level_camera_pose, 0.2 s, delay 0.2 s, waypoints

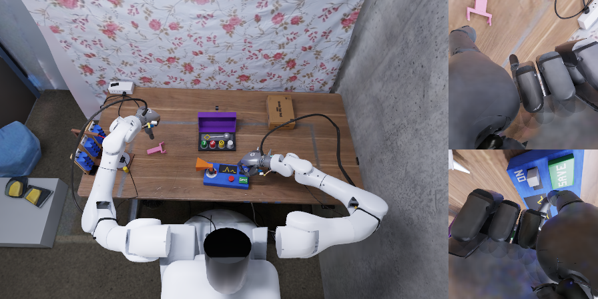R 121 1213 543, -8 99 -15, 49 -9 -87, 0, tips -48 -160 222, -50 -164 224, -21 -142 134, -1 -145 130, 17 -145 120. L -319 1083 701, -37 93 2, 9 2 100, 61, tips -84 133 217, -84 208 217, -35 150 115, -16 152 116, 7 158 113. Camera 1306, 2 87 49, 100 -2 0
R530803386492599485549491413000t500500500i500500500m500500500r500500500l500500500 L420771425463593502509502600061t500500500i500500500m500500500r500500500l500500500

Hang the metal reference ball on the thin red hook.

R531807380500600500552500415000 L434770425480598495507506600060i500499500
